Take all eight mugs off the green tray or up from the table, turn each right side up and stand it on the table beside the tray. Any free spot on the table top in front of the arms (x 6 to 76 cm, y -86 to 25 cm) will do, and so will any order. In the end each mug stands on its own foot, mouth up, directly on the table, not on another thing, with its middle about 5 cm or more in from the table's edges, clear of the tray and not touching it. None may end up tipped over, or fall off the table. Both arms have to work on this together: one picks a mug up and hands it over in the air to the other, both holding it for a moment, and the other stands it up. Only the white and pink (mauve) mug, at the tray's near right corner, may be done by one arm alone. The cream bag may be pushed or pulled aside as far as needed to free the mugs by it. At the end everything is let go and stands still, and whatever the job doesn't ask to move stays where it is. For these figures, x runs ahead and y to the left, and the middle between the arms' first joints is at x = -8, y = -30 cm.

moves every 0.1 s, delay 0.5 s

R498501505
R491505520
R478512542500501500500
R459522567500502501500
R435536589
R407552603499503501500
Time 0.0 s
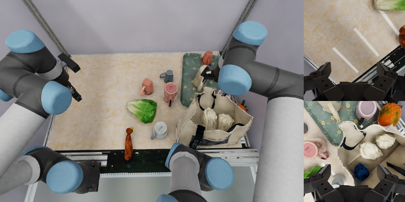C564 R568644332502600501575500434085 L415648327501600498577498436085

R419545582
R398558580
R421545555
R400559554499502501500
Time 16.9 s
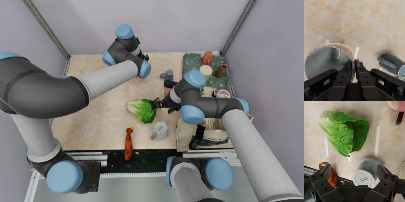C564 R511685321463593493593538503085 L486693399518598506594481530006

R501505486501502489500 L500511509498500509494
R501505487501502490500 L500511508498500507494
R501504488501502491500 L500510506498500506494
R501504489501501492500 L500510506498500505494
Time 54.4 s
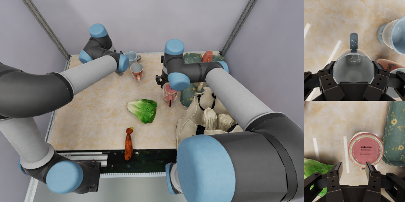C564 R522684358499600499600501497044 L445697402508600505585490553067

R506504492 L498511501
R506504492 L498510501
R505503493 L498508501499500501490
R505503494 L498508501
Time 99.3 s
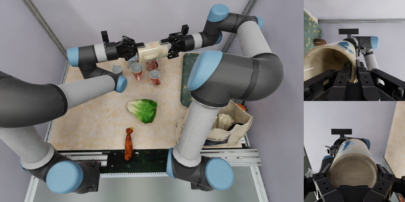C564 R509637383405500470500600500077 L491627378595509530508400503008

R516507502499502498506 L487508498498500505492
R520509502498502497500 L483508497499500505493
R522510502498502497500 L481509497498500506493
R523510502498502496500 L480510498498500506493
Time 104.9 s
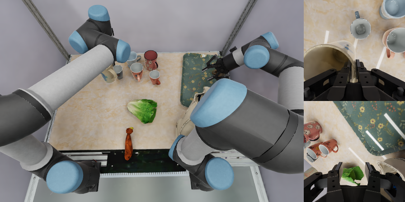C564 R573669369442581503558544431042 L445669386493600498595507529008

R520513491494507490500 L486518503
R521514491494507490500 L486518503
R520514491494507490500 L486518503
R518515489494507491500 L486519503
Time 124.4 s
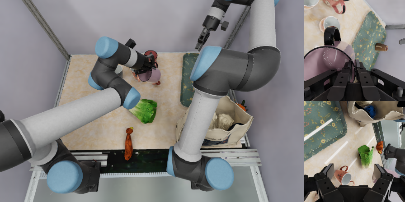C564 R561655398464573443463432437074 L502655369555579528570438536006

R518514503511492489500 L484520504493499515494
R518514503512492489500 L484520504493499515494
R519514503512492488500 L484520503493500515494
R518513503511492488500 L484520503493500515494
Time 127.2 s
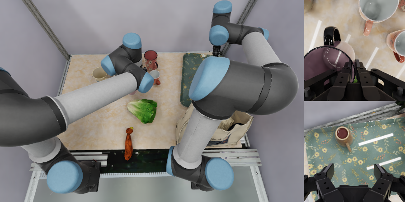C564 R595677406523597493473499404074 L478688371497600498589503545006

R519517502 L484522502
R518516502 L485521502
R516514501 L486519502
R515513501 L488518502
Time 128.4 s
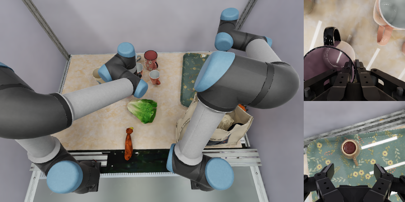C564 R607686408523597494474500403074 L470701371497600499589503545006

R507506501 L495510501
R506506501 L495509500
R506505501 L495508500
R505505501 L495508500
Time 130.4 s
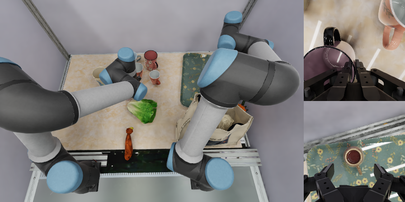C564 R613690409524597494474500403074 L469708371497600499589503545006

L498502500
L498502499
L499502499
L499501499
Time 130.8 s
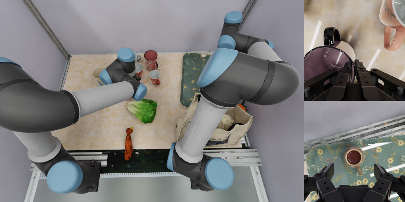C564 R613690410523597494474500403074 L469709371497600499589503546006

R502505500 L499501499500500501528
R504511499 L499501499500500501528
R506516498501501501500 L499501499500500501528
R507521497 L499501499499500501528
R506520497 L499501499499500501521
R505522497 L500501499499500501506
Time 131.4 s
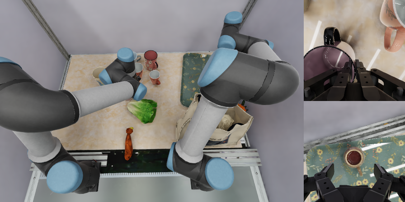C564 R614691410524597494474500403074 L468709372497600499589503546006

R505523497
R504524497
R504524497 L502499501
R504524497 L502499501
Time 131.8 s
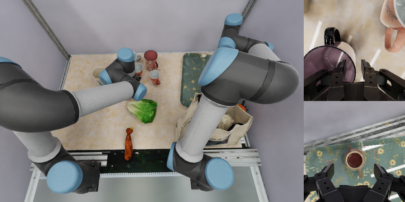C564 R615694409523597494473501404074 L468709371496600498589504546034

R504525497
R504525497
R503524497
R502518497500501501489
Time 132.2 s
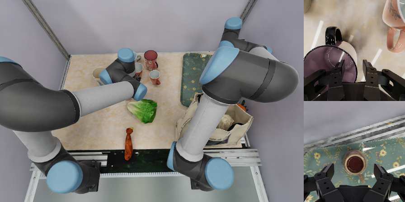C564 R617700409523597494473501404074 L468709371496600498589505546034

R500512497500501501489
R499507498500500501484
R499504498499500501484
R499502498499500501490
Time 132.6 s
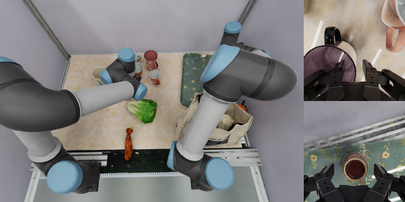C564 R618705409523597494473501404074 L468709371496600498589505546034

R499501498499500500491
R499500499500500500460
R499499500500500500460
R496485499499501501460 L500485499500500499540
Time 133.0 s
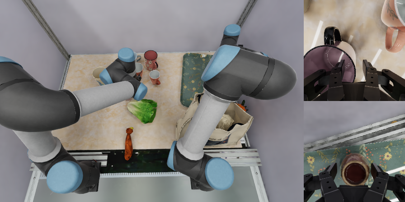C564 R618707409523597494473501404063 L468709372496600498589504546034

R494471498498501502460 L500471499500500499540
R487464496495502504460 L504461500502500496540
R481460496493503506490 L508455500504500493540
R468458493488506510490 L516453501508500486540
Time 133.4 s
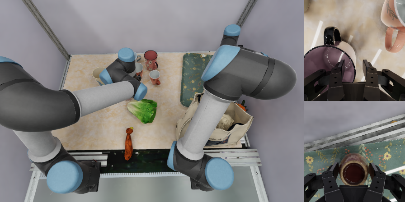C564 R618707408522597494473500404056 L468709372496600498589504546034

R456457490483508513490 L523453501511499481525
R448456488480509516490 L529455501513499476511
R442455486477510518490 L532456501514499473510
R439455485476510519490 L533457501515499472505
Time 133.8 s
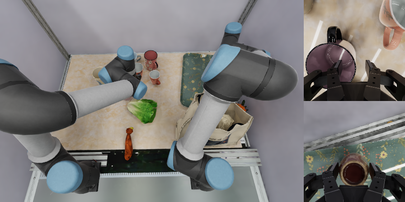C564 R617702407520598490471496404056 L469703371498600498589503546060

R438456485475511519490 L534457500515499471500
R437456484475511519490 L534457500515499471500
R437456484475511519490 L534457500515498470500
R436456484475511520490 L534457500515498470500
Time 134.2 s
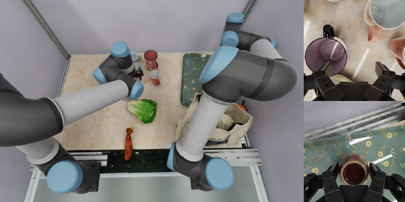C564 R607693404508597475466479408056 L475692372514599508588484546084

R436456485475511520490 L534457500516498470500
R436456485474511520490 L534457499516499470500
R436456485474511520490 L534456499516499470500
R437456485474511520490 L534457498516499471500
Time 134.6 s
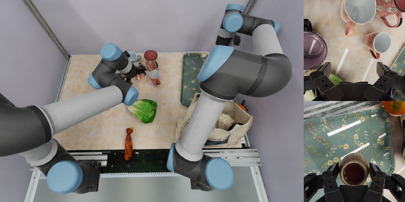C564 R591681400487587453464452420056 L485681373539589523579455542085

R437456485474511520490 L534458498515499471500
R437456486474511520490 L534459498515499471500
R437456486475512520490 L534459498515499471500
R437456486475512520490 L533459498515499471500
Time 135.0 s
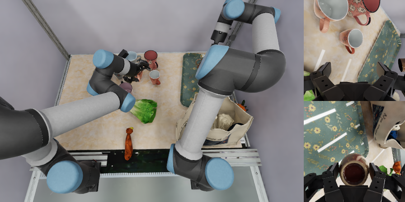C564 R576671395469571437467430437056 L493671374559573535564431535085

R437456486475511520490 L533459498515499470500
R437456486474511520490 L533459498515499470500
R437456487474511520490 L533459498515499470500
R438456487474511520490 L534459498515499470500
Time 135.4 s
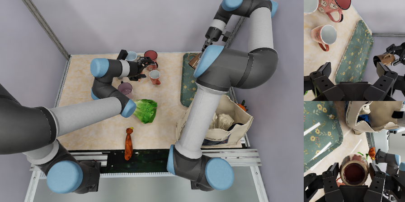C564 R563662391454553428473415455056 L501662374572554544547416526085

R438456487474511520490 L534458498515499470500
R453467490481508515490 L525468499512499478500
R467477493487506510490 L517478499508499485500
R480487496493503505490 L509488499504500491500
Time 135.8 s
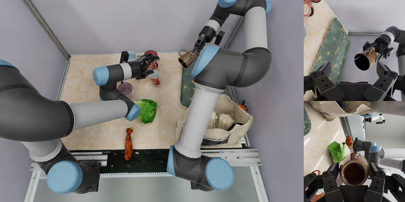C564 R547651387439524425487403480056 L510650374582525551522403512085

R489494498496501502490 L505494500502500496500
R493497499 L503498500
R496498499
R497499499
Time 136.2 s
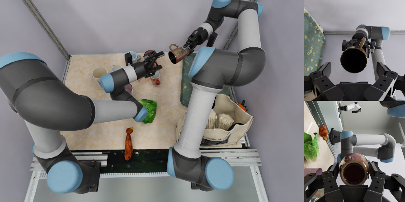C564 R536642384431503427499400498056 L516642374585503553503400501085

hold
hold
hold
hold
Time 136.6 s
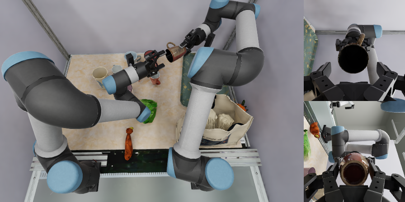C564 R534641384431500428500400500056 L517641374585500553500400500085

hold
hold
L503500505
L507500509500500499500
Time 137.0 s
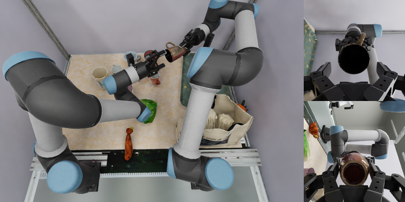C564 R533641384431500427500400500056 L518641374585500553500400500085

L511500513
L510500512
L512500513
L514500512
L517500513
L518500513
L515500510500500500489
L510501507500500500489
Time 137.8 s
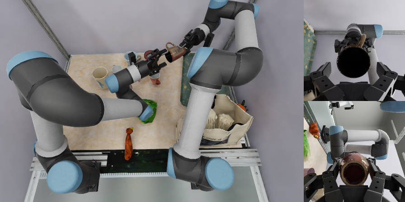C564 R533641384431500427500400500056 L520641377585500553500400500085

L506501504500500500483
L503501502500500500483
L501501501500500500484
L501500500500500500488
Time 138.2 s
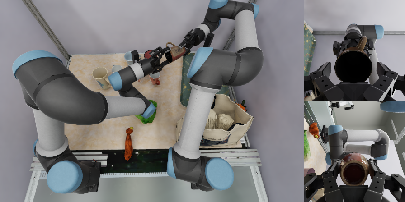C564 R533641384431500427500400500056 L524641380585500553499400500085

L500500500500500500460
L500500500500500500460
L500500499500500499460
L499500499500500499460
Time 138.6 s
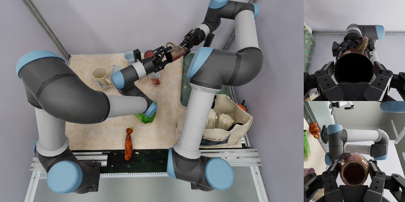C564 R533641384431500427500400500056 L525641381585500553499400500070

R500500500500500500519 L499500499500500499460
R500500500500500500519
R505500503500500500519 L498500499
R511500506500500500519 L497500498
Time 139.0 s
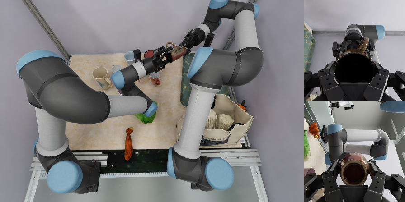C564 R533641384431500427500400500056 L525641381585500553500400500065

R515500509500500500514 L496500498
R519499510 L496506497498500504490
R521498509 L495512496496500508490
R523498508 L495517495494500512490
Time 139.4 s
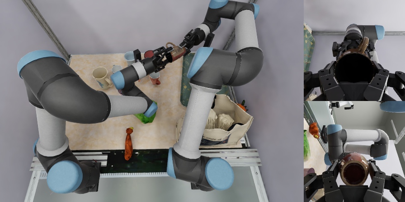C564 R533641384431500427500400500060 L525641381585499553499400500065

R521498506 L495516495494500512490
R517498504 L496518495493500513490
R512498502 L497520495492500514490
R508498500 L498521496492500515490
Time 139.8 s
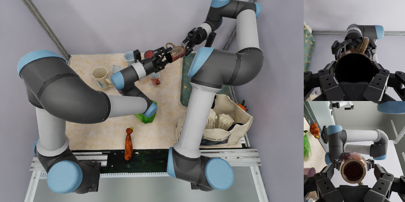C564 R537641386431500428500400500075 L525642380585501553500400501065

R506498499 L499523496491500516490
R505498498500500500510 L499524496491500516490
R505498497500500500510 L500524496491500516490
R504498496500500500510 L500524496491500516490
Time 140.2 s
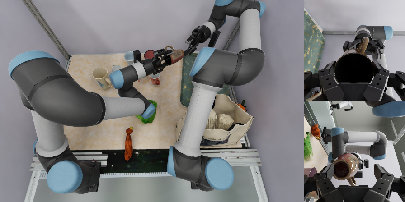C564 R542640387431500428500400500075 L524647380584513553510401507065

R504497496500500500510 L500524496491500517490
R504496496 L500524496491500517490
R504496496 L499524496491500517490
R504496495 L499523496491500517490
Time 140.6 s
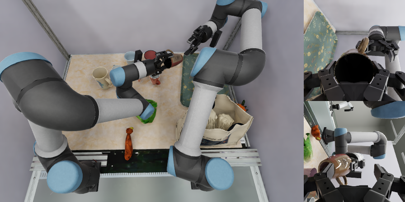C564 R543640387431500428500400500075 L524653379581527551523404515065

R503496495 L500522496491500516490
R503495495 L500522496491500516490
R503495495 L500522496491500516490
R503495495 L500521496491500516490
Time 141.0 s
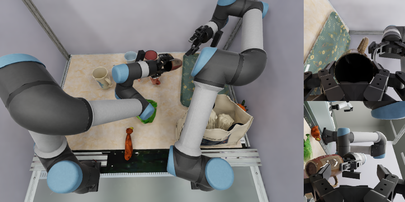C564 R544640386431500428500400501085 L525660378577543548536410523065

R503496495 L500521497491501516490
R503496495 L501521497491501516490
R503496495 L501520497491501516490
R504496496 L501520497491500516490
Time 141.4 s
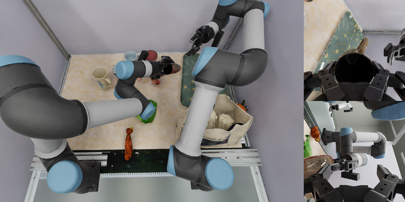C564 R545639385431500428500400501085 L525666377570557544548418531065

R504495496 L500520497491500516490
R504495496 L500520497491500516490
R503495495 L500521497491500516490
R503495495 L500522497491500516490
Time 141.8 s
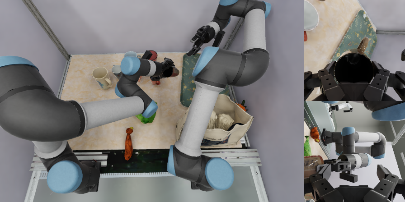C564 R545638384431500428500400501085 L525672377561569538558428537065

R503495495 L501523497491500516490
R503496495 L501523496490500517490
R503496495 L501524496490500517490
R503496495 L500524496490500517490
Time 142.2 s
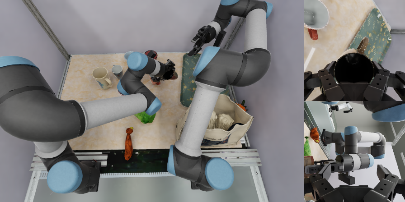C564 R546638384431500428500400501085 L525678376550581532568441543065

R503496495 L500524497490500517490
R504496495 L500524497490501517490
R504496495 L500524497491501516490
R504495495 L500524497491500516490
